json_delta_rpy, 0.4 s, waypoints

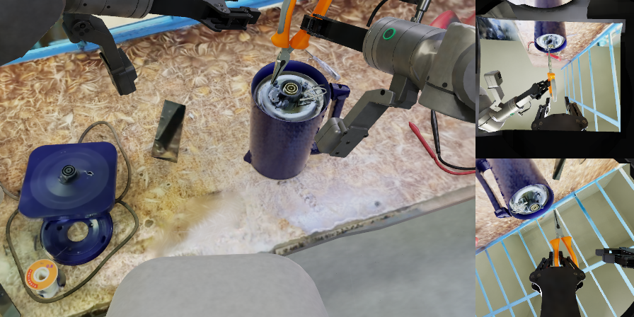R 497 -110 368, 77 39 -50, -17 89 43, 16. L 473 -8 420, 44 -76 -47, 86 50 -1, 38. Camera 19 6 803, 52 -2 -85, 0 -100 3

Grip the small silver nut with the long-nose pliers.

{"right": {"position": {"x": -1.1, "y": 14.3, "z": -4.6}, "rotation": {"roll": -8.5, "pitch": -4.6, "yaw": 6.9}, "grip": 0.00}, "left": {"position": {"x": 0.0, "y": 0.1, "z": 0.3}, "grip": 0.52}}
